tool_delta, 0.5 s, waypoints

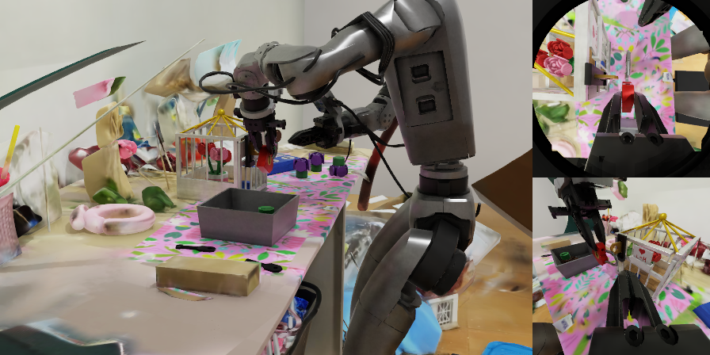R 56 253 1324, -86 14 -48, -49 -1 87, 0. L -1 251 1231, 16 88 44, 94 0 -34, 16. Camera 368, 0 24 97, 100 0 0

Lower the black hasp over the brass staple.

R501497499501500501500 L506499501499498503484
